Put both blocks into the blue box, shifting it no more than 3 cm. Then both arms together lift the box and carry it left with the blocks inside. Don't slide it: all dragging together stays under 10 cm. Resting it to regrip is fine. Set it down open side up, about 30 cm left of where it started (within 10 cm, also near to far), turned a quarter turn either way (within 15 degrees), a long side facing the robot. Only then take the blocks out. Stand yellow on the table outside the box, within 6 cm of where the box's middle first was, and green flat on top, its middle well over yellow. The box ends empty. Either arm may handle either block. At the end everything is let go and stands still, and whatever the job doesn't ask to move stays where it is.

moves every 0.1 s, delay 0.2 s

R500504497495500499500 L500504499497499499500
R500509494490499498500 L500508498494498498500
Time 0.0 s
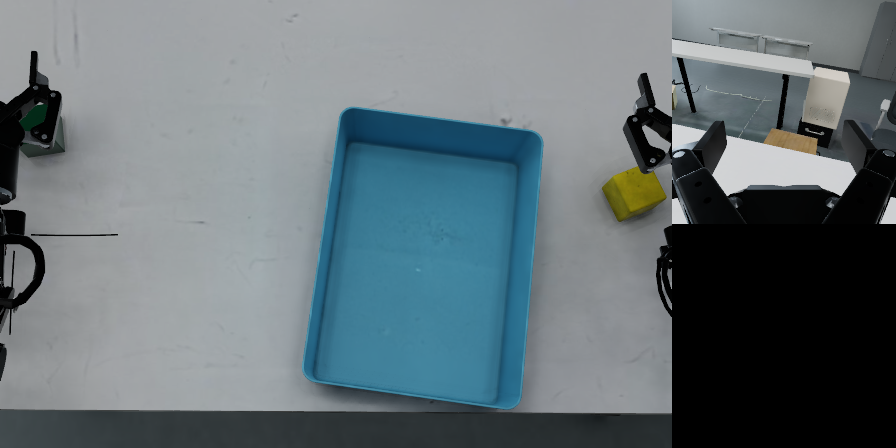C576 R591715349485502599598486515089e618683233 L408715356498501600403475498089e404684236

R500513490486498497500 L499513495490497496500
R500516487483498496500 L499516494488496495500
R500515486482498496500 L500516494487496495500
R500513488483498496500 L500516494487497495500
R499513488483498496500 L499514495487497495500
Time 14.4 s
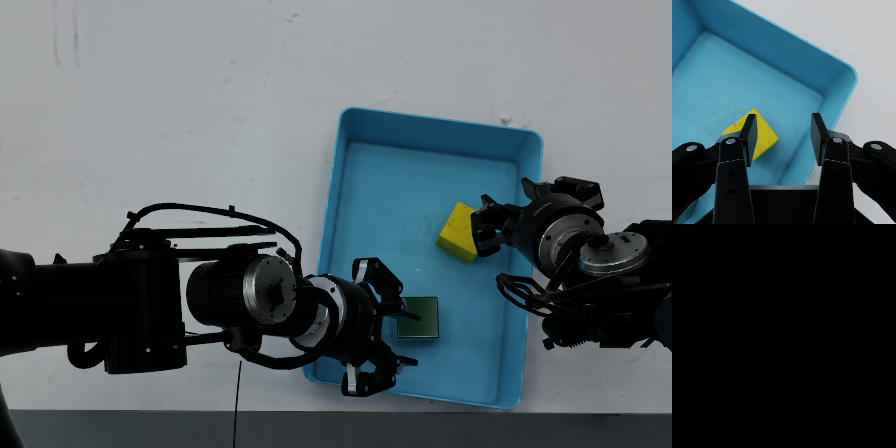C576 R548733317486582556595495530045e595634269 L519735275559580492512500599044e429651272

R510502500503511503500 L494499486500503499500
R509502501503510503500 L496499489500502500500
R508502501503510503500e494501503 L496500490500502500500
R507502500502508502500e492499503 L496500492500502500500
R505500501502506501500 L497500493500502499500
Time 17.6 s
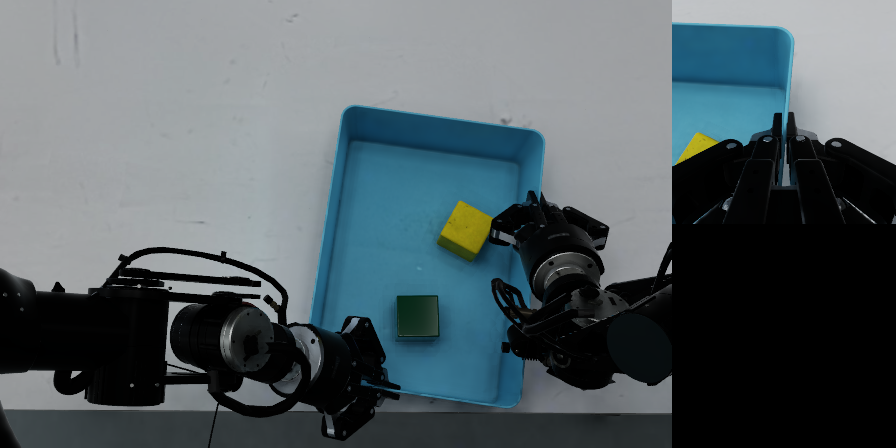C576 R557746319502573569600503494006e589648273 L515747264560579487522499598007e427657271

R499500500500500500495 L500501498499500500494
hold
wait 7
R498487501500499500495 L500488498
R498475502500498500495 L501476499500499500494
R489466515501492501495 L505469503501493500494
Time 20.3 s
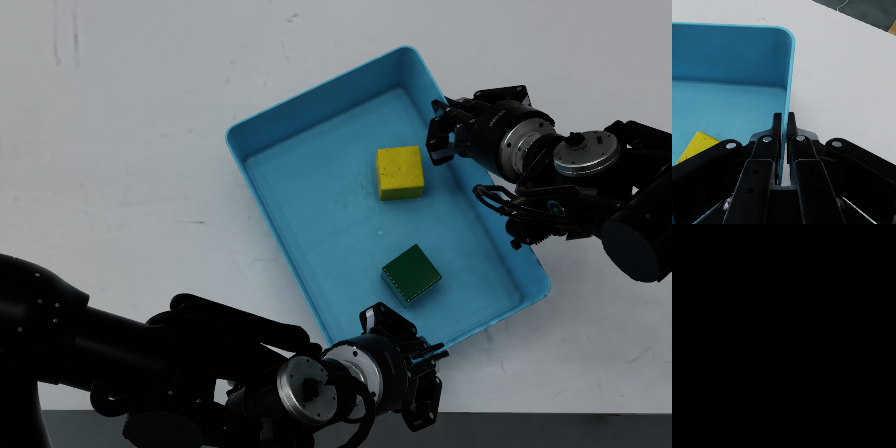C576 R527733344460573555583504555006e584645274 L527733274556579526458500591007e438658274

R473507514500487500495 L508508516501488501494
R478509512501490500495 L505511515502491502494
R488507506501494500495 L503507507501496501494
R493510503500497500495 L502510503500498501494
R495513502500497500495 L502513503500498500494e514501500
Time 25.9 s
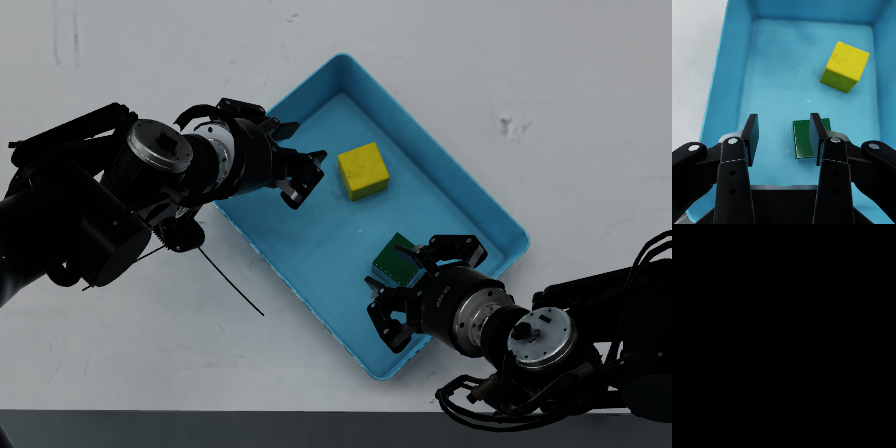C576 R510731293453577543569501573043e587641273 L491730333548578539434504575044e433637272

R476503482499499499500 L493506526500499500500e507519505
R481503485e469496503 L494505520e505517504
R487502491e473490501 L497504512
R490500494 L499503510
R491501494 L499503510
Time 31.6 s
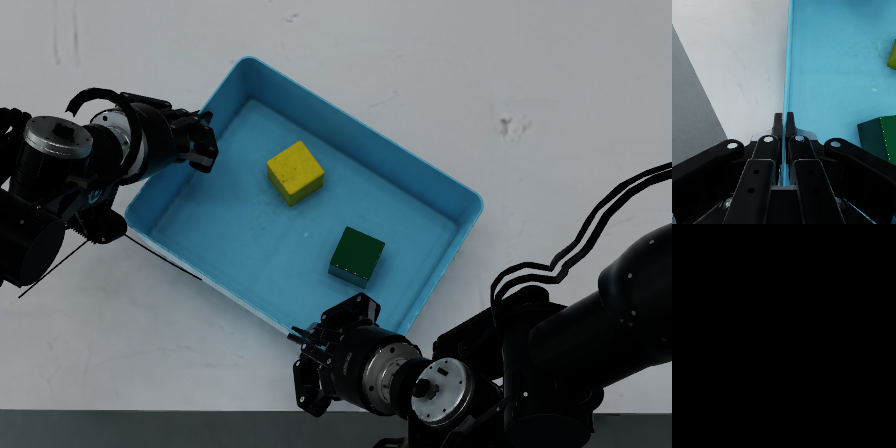C576 R487733277446579529547499588005e559635274 L459734338534580550415504552004e416642265

R490499496500493501496e506507503 L480496490501494499496
R488499495500491501496 L475496487501492499496
R486499493500490501496 L470497484501491500496
R490499496500493501496 L481496490501494500496
R489499497500493500496e507510503 L480496489501494500496
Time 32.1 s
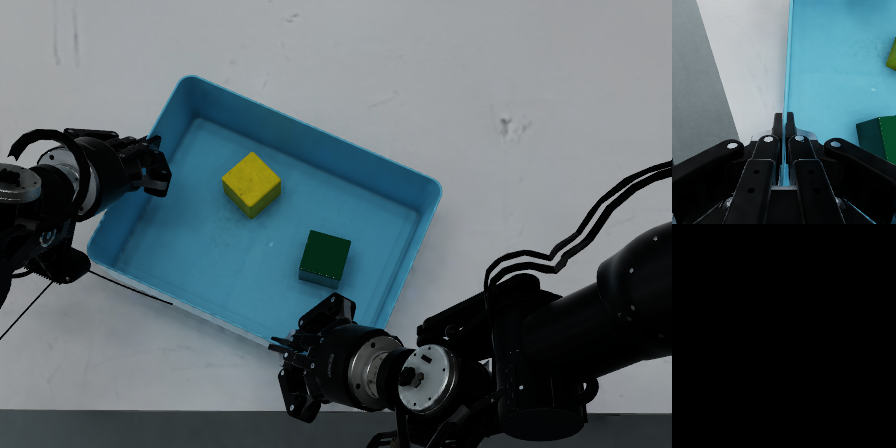C576 R482733274442579521533499594005e559636274 L446734331527580554408505539004e406640257

R487499497500491500496e508512504 L475496487502492499496
R486498495499491501496 L471496483501490499496
R490498497499494501496 L481496489501494500496
R489499497500493501496 L481497489501494500496
R487500498501490501496e502512502 L475497486502492500496
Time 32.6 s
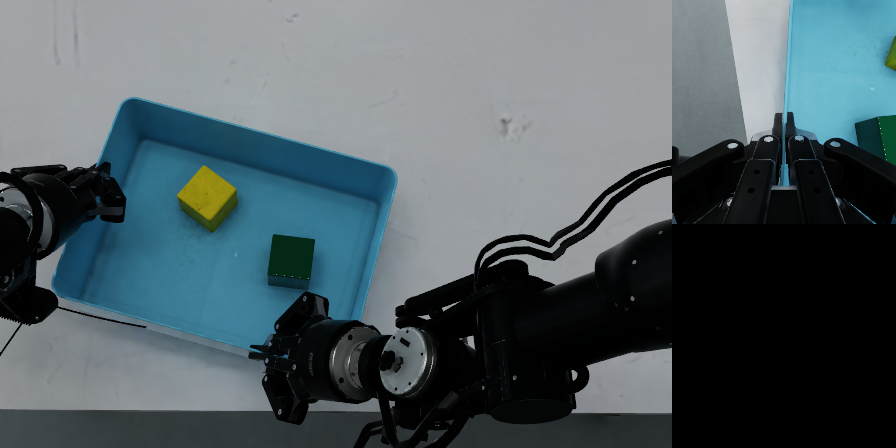C576 R477733272440579513520499598005e560639275 L433734324519580557404505526004e400638248

R485500496500489501496e502514502 L471498482501490500496e485501474
R489499497498495501496 L483497490501494500496
R490504498499495501496 L485502492501495500496
R489509498500493501497 L482506490502495500496
R492507497500495501497e502517501 L488505492501497500496
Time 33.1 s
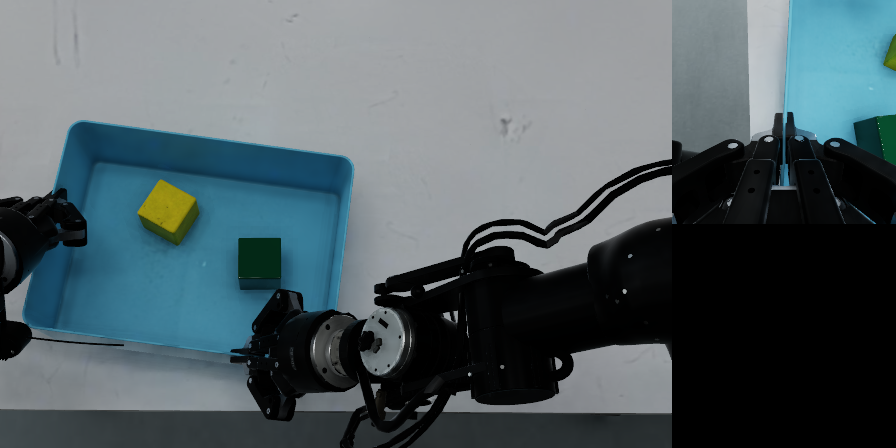C576 R473734272439579505506499600004e559643275 L422735317511579560401505512004e395638240

R495510497500497501497e505522502 L494509496501498501496
R496514498 L496512499
R495515497498498500496 L496514498500499500496
R496509498 L497508500
R498508499e506517500 L500505502
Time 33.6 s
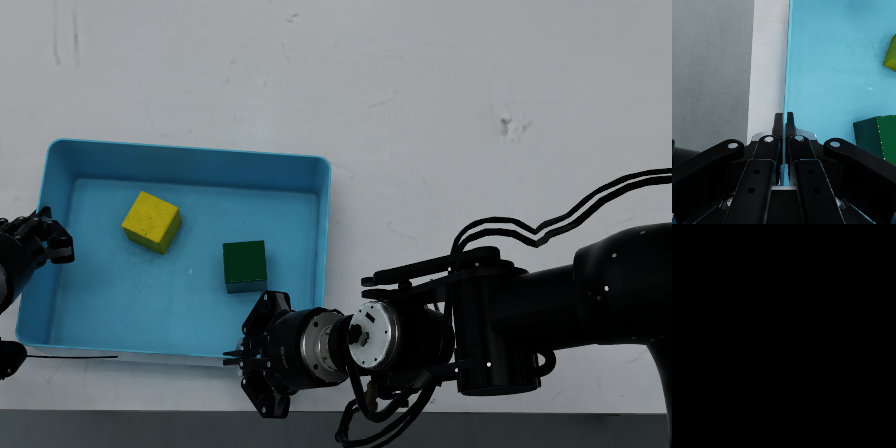C576 R470740272438579501500499600004e559650275 L417741313508579560400505506004e394640240

R498509498e508521500 L501507501
R498508497 L501507501
R498506497 L501506501
R497506496 L500506501
R497507496e504515498 L500507501501500501496
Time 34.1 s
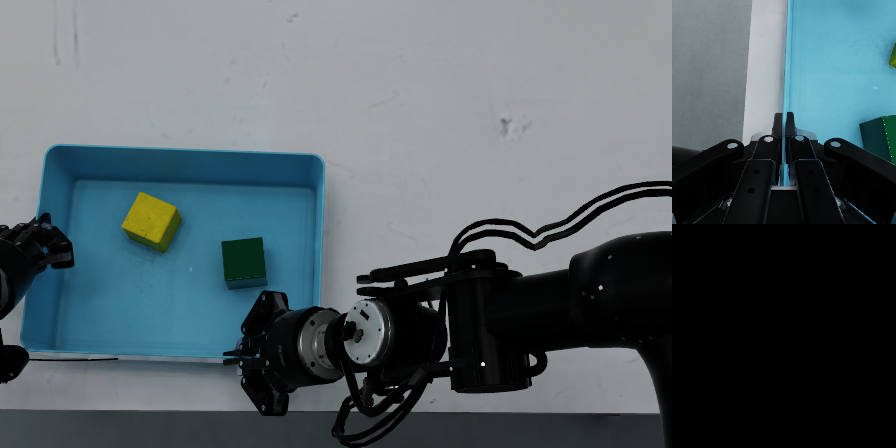C576 R470744272439579501499498600005e560656275 L416745313507579561400505505004e395643241

R498507496499499501496e506517498 L501506500
R498503495 L501503500
R498501496 L502500501
R499501496 L502500501
R499501496 L502500501
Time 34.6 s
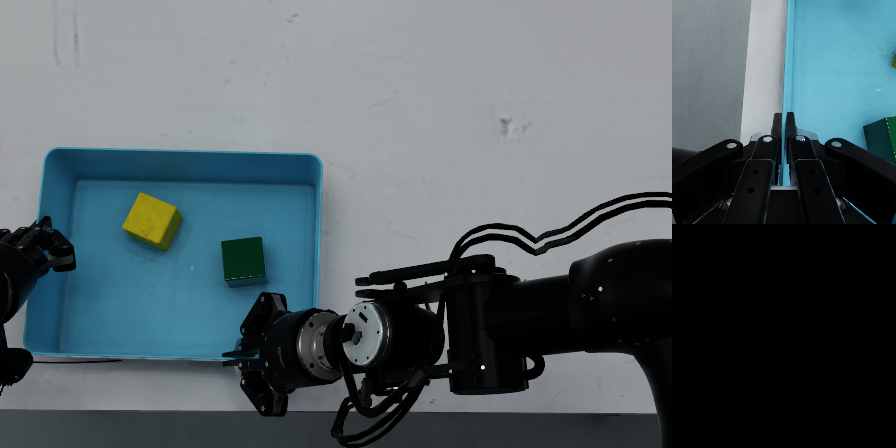C576 R470746272438579501499498600006e561660275 L416747313506579561400505504004e395644242

R499501496 L503500501
R499501496 L503500501
R499501496 L502500501
R499501496 L502500501
R499501496499499500517 L503500501500502500518
R499501496499499500517 L502500501500502500518
R500501498500500500513 L501499501500501501514
L498499501
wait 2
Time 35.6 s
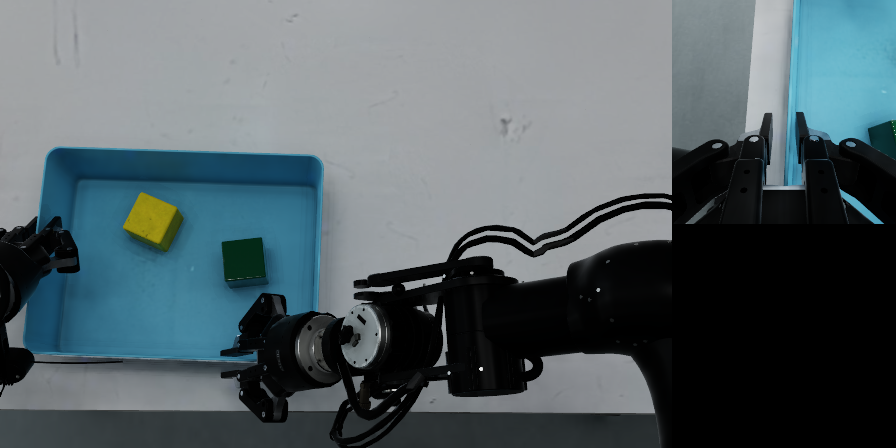C576 R469746271438579500498499600021e561660275 L417747313507579561400505506021e395644242

hold
R502487501500500500523 L499496500500500500522
R504473502500500501523 L499492500500500500522
R513471509501503502514 L500489501501500500514
R523477514501505502500 L501488502
R528480514501505501500e535491501 L501488501
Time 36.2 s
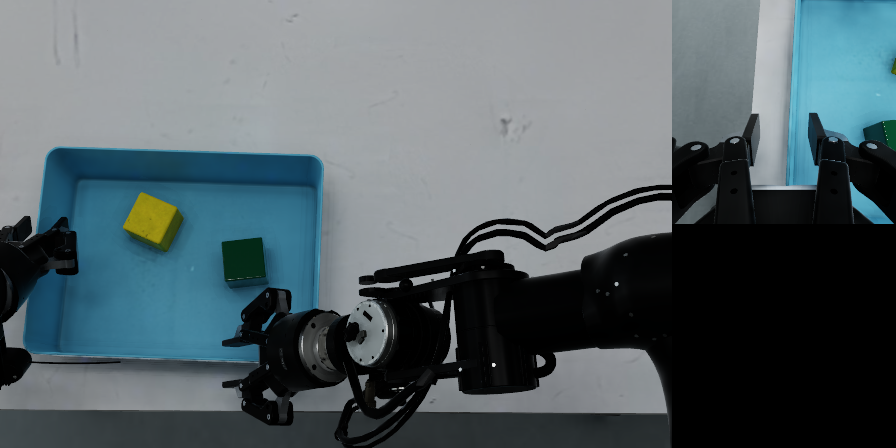C576 R472739272437578500500499600043e566656275 L416745313507579561400505506043e395643241

R528482515501505502500e536492499 L503487501500501500532
R530485515500506502500 L505486501499502500532
R532487516501506502500 L506485502500502500520
R532487517501506502500 L508486503500502501500
R533488517501506502500 L511489502499503501500
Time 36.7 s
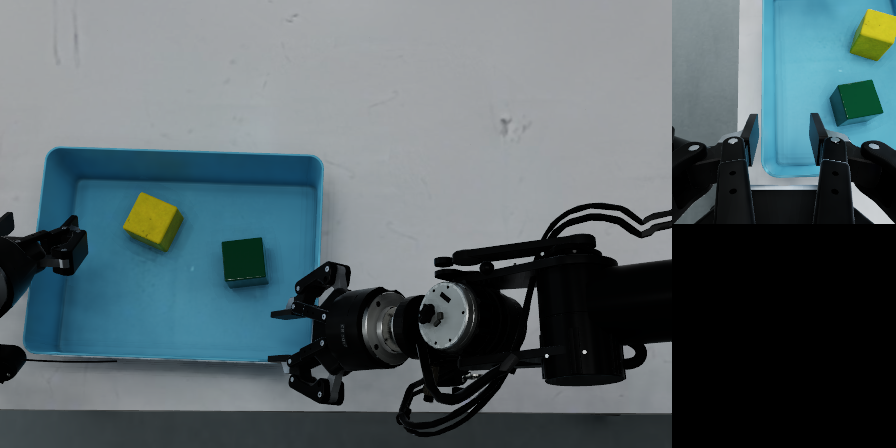C576 R486730278435576507509498600043e582651274 L418739313509579560400505508075e394640239

R533488517501506502500 L514490502499504501500
R534490516501506501500 L514492502499504501500
R534492517501506501500 L515493502499505501500
R533493516501506502500 L516493502499505501500
R534494517501506502500 L516496502499505501500
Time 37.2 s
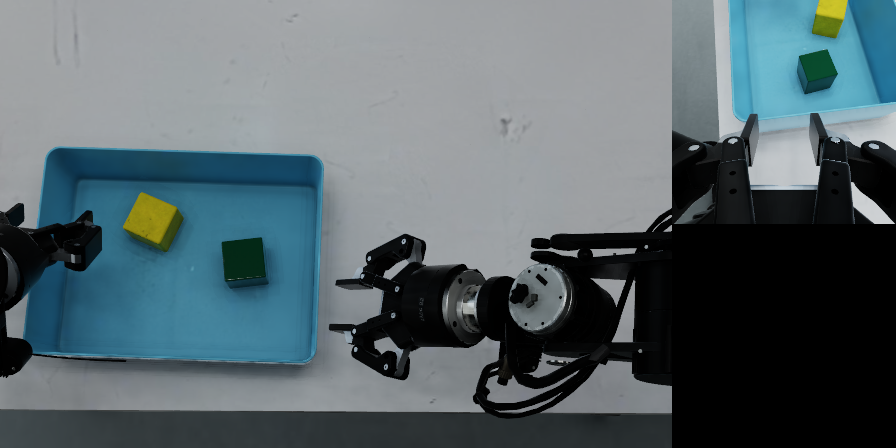C576 R503725286434574514518498598043e598646269 L424735313511581557401503515075e395638239

R534497516500506502500 L517498502499505500500
R534498516500506502500e526500480 L517499502499505501500
R535499516501507502500e525500480 L516503502498505501500
R536500518501507502500 L515507501498505501500
R535501517500506501500 L513509501499505501500
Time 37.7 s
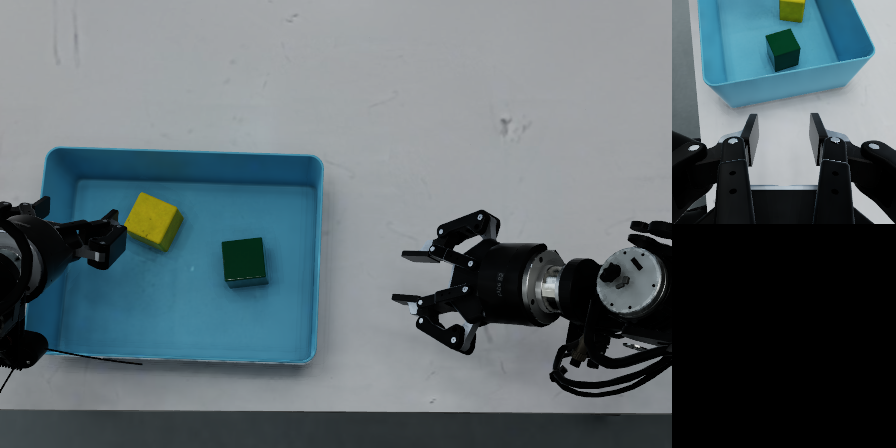C576 R520723293432571522528497596043e611643260 L432734314514583554403501523075e396638243

R536500518500507501500 L512511500498505501500
R535500517501507502500 L510512500498504501500
R536501517501506502500 L510513500498504501500
R536501516500506501500 L509514499498505501500
R536501517501507501500 L509514499498505501500
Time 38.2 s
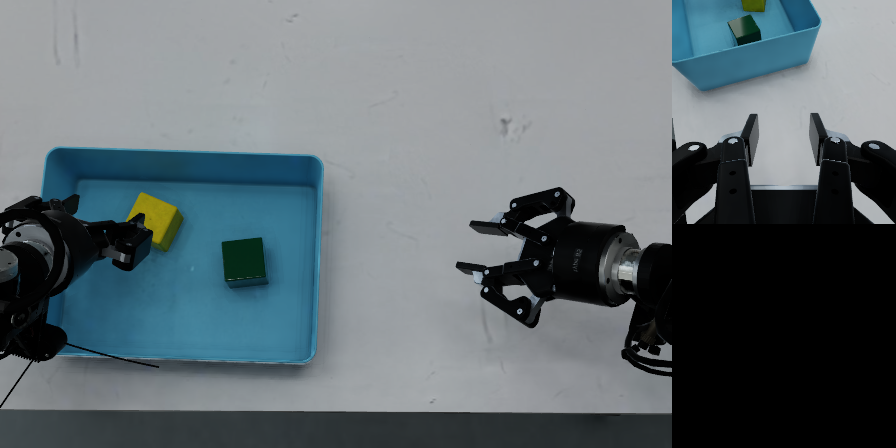C576 R537723300432568528537498593043e619642251 L438739314517584551405501531075e399640248

R535500516501506502500 L508514499498504501500
R535501515500506501500 L507512499498503501500
R532501515501506501500 L505510499499503501500
R526500513501505501500 L504508499e501508503
R522501510500504501500 L503507499499502501500
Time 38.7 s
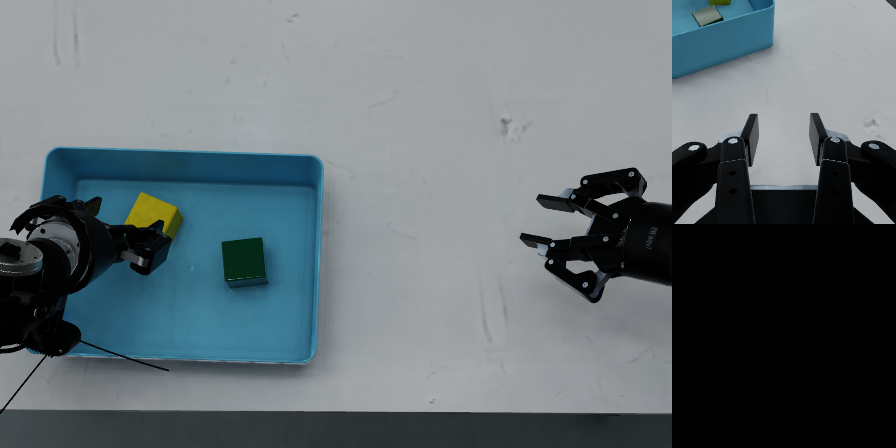C576 R554723308433565536546498589043e623641245 L442745315519586548407500537075e402642252

R514500507 L502505499
R512501505500502500500 L503504499
R510500505500502501500 L502504499
R510500505 L502503500
R509501504500502500500 L501502500499501500500
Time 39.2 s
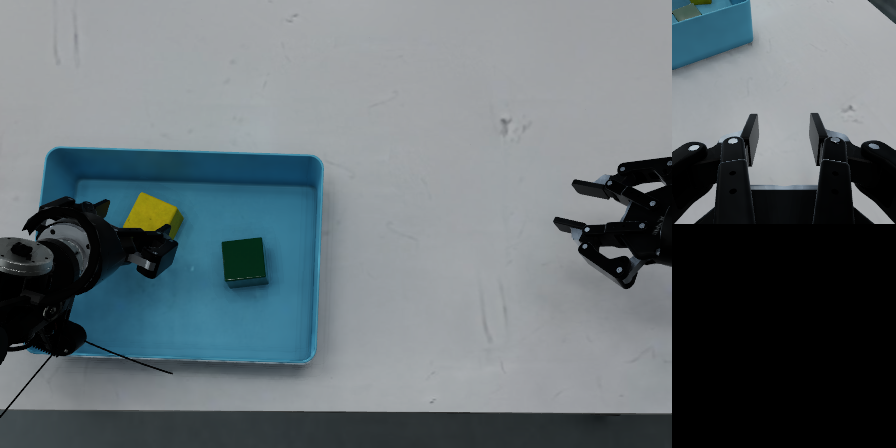C576 R561723311434564539550499587043e624642244 L443747314519586547408500539075e403644253

R508500504 L502502500
R508500504500502500500 L501502501
R508500504 L502502501
R506500503500502501500 L501502500
R504500502
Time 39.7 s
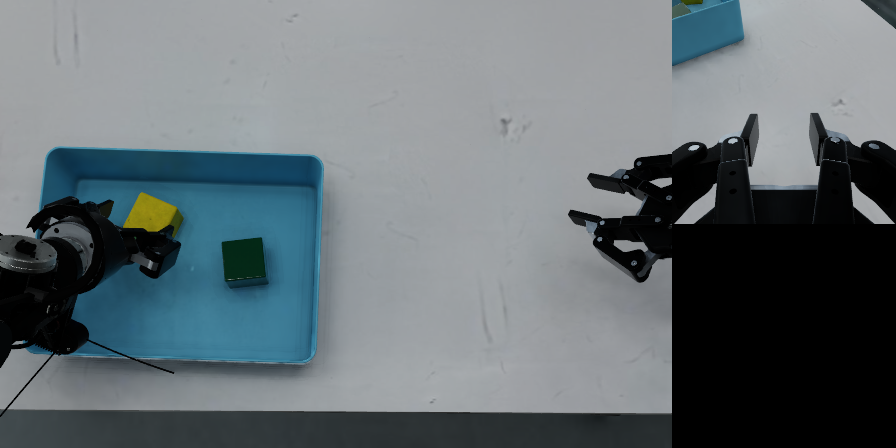C576 R565723313435564540551499586043e624642243 L444748314520587546408500540075e403645254

R502500501
hold
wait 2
L501508502
L502516504
L503519503
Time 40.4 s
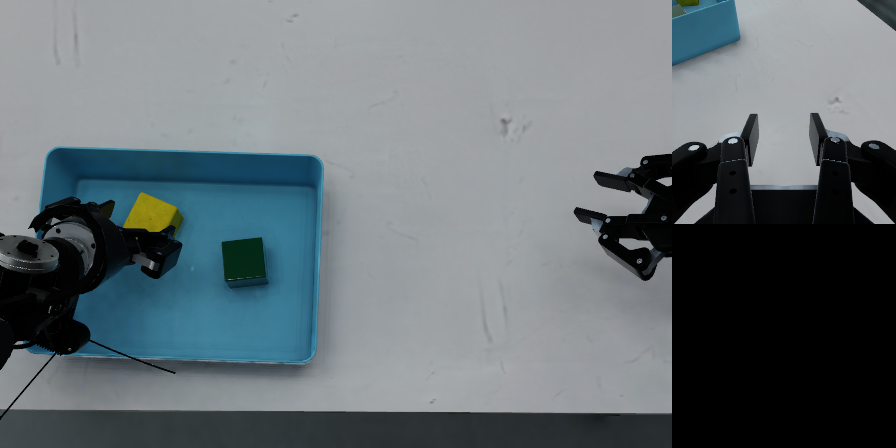C576 R566723313435564541553499585043e624642243 L444749315520587546408500540075e404646255

L503517503
L503514503
L503510502
L502508501
L501507502
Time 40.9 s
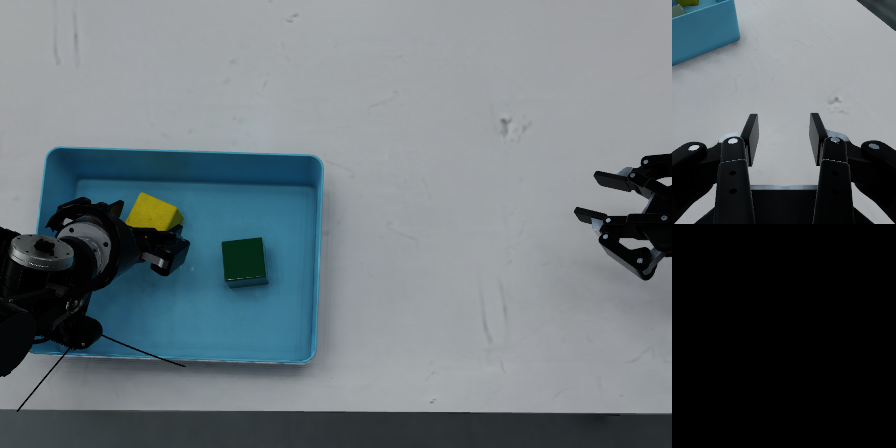C576 R566723313435564541553499585043e624642243 L445757317520587546408500540075e407651258

L501507502
L502507502
L502507501
L502505501
L501503500500501500460
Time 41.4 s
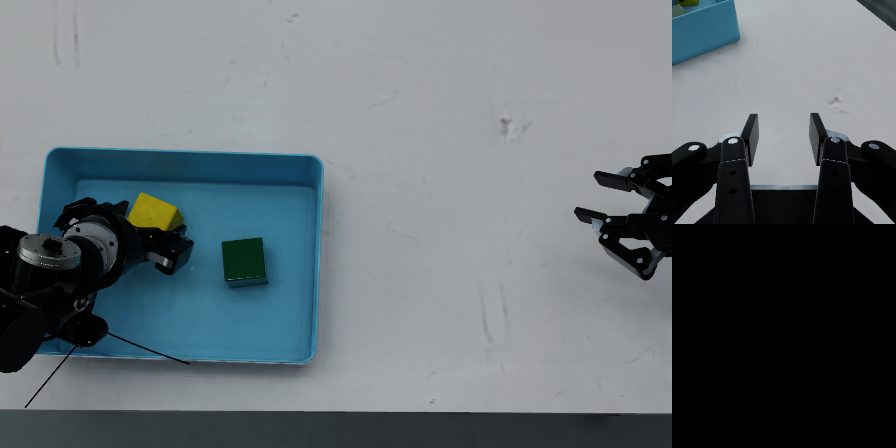C576 R566723313435564541553499585043e624642243 L445760318520587546408500540075e408654259

L501501500500501500460
L500500500500501500460
L500500500500500500460
L500500500500500500460
L500500499500500500460
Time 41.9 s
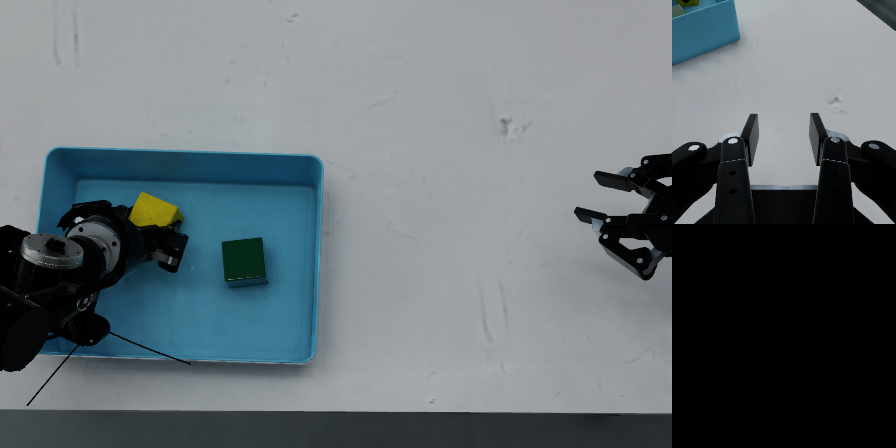C576 R566723313435564541553499585043e624642243 L445761318520587546409500540050e409654260

hold
hold
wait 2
L502487500500501500490
L505474499500502500490
L518461500501506500490
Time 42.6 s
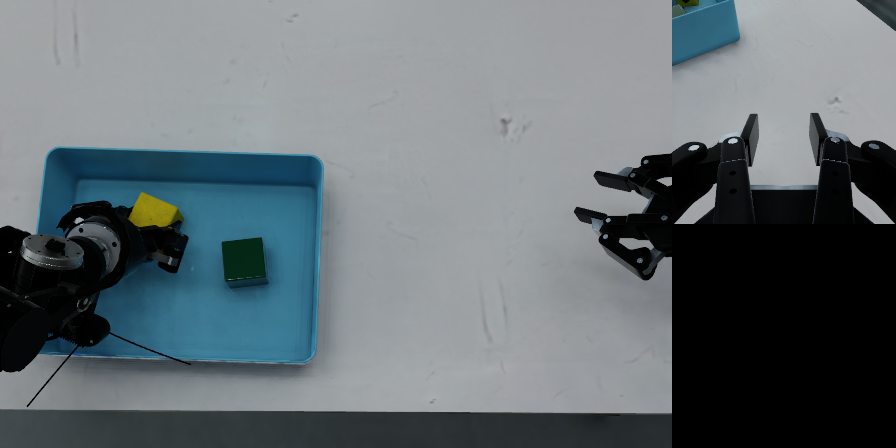C576 R566723313435564541553499585043e624642243 L446760317520587545409500541050e409652259

L530456499501510500490
L538454499501512499490
L539456498501513499490
L541458497501513500490
L543460496501513500490
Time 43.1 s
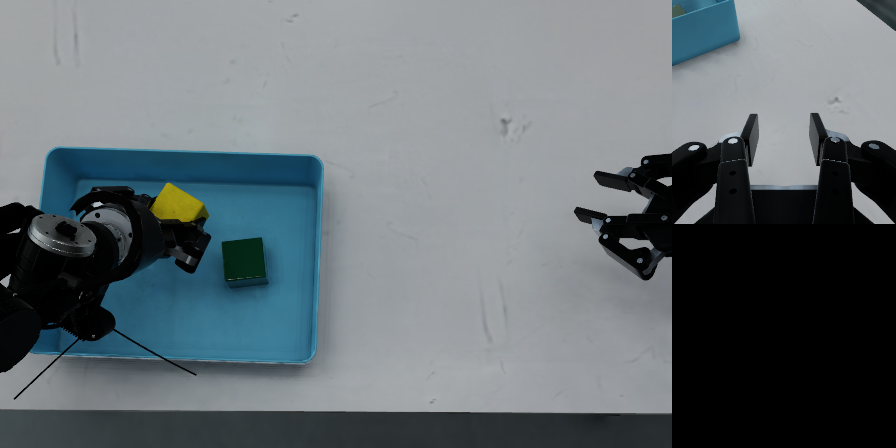C576 R566723313435564541553499585043e624642243 L460740314527587541417500556050e408642259

L541469496502512499490e509489506
L537479496501511499490e511493507
L534484495500510500490
L522489498501506500490
L524493498501506500490
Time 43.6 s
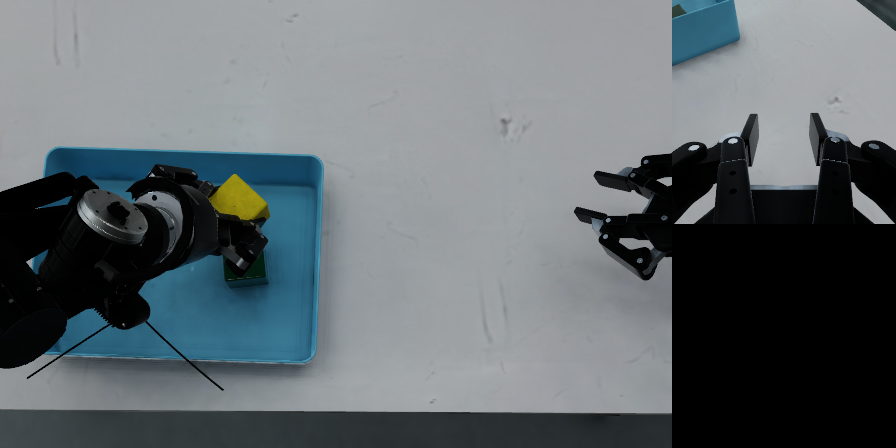C576 R566723313435564541553499585043e624642243 L478727311535587535430500571050e413635261

L531495495500508500490
L539493495500509499490
L524496497500505500490
L524499497500506500490e520493509
L531502496500508500490e526494512
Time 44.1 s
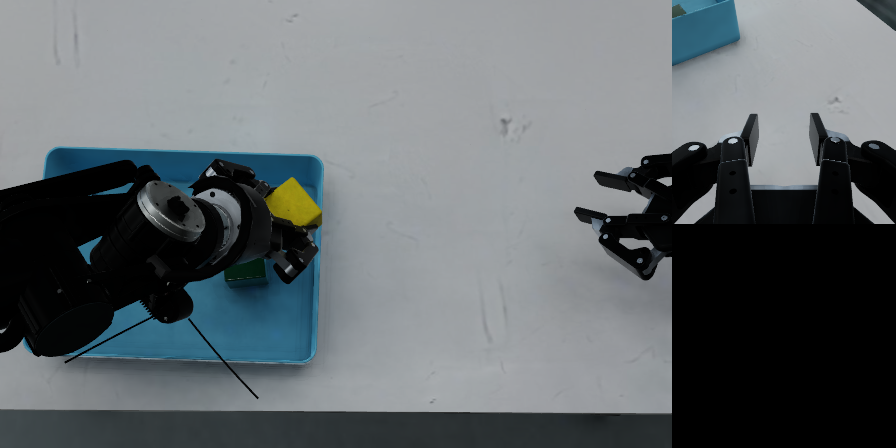C576 R566723313435564541553499585043e624642243 L491724309539587531438500578050e421634266

L538502495501510500490
L523501496501506500490
L522506497500506500490
L528513496500508500490
L534518493500510500490
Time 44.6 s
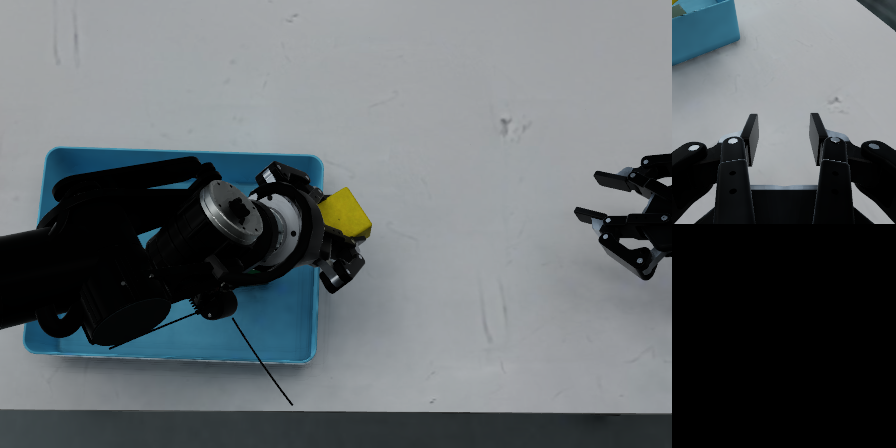C576 R566723313435564541553499585043e624642243 L504726307542587527448499585050e431635271

L521511495500506500490
L517515496499506500490
L520523497500508499490e522513507
L523530494499509500490e526519507
L514518496499505501490
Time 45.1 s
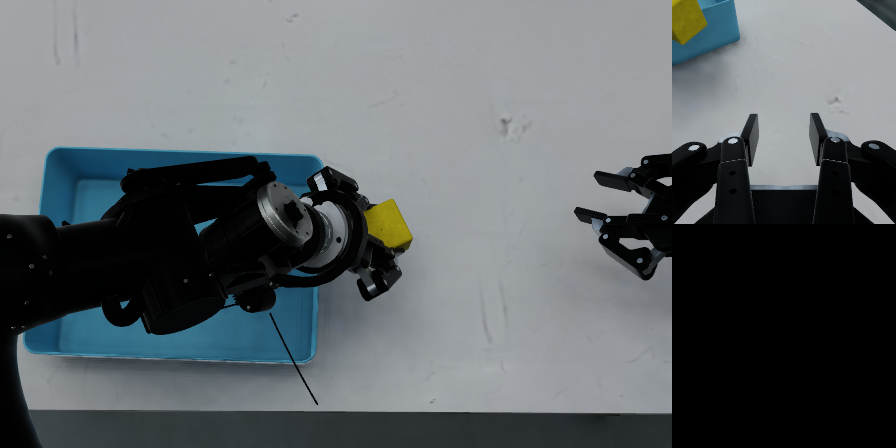C576 R566723313435564541553499585043e624642243 L516735305546586521460499592050e440640274

L513519496500505500490
L515527497500507499490
L517532494499508500490
L511520497499504500490
L509516497500503500490e506519499
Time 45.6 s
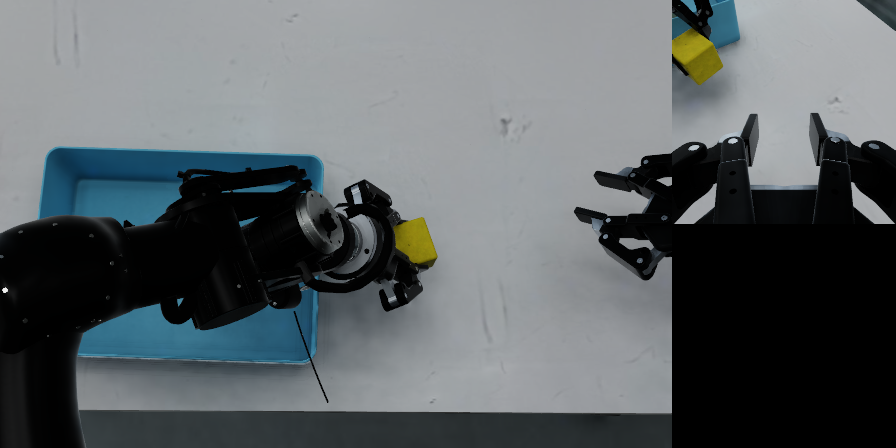C576 R566723313435564541553499585043e624642243 L523747304548587515472499596050e449649276

L507518499500503500490e505522498
L508519496499503500490
L506513498
L504511498
L502510499
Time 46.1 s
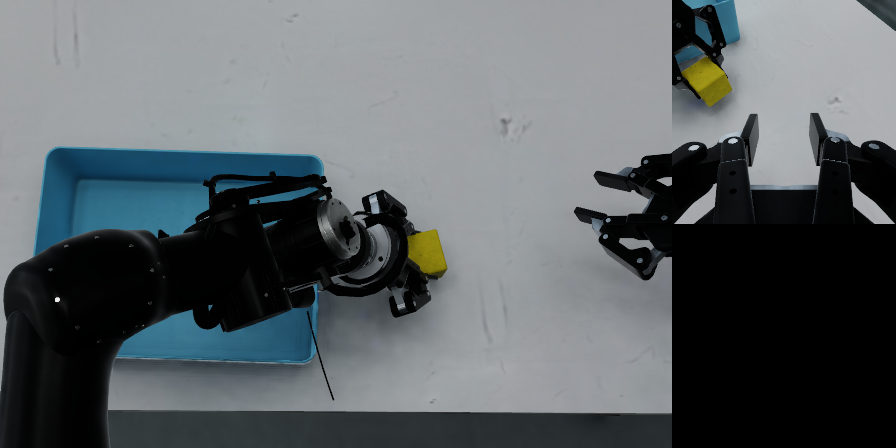C576 R566723313435564541553499585043e624642243 L527755303548587512477499597050e453658275

L501509499e498514498
L501508499e497514497
L501507499
L501507500
L502507499499501499490
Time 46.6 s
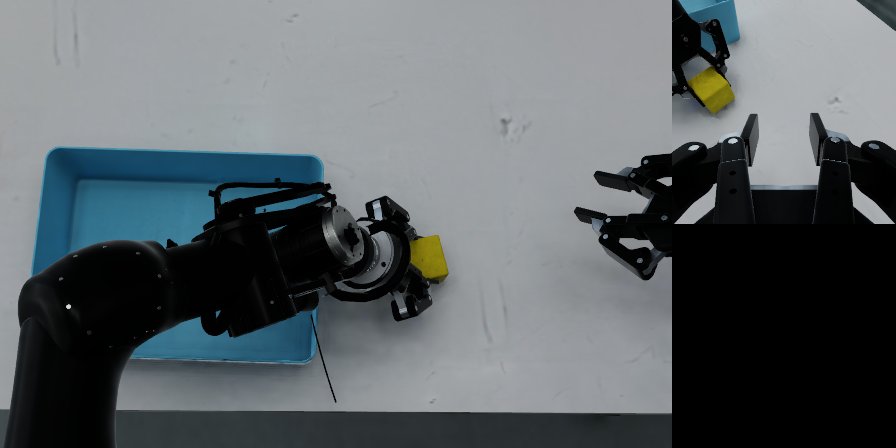C576 R566723313435564541553499585043e624642243 L527760303548587512477499597050e453663274

L501505499
L501502500
hold
hold
hold
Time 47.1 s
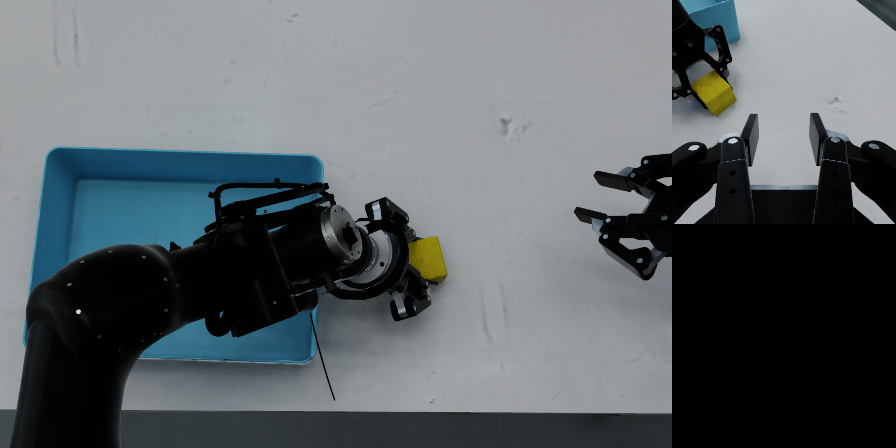C576 R566723313435564541553499585043e624642243 L527762303549587511478500598050e454665274

hold
L500499500500500500517
L500499500500500500517
L500500500500500500514
hold
hold
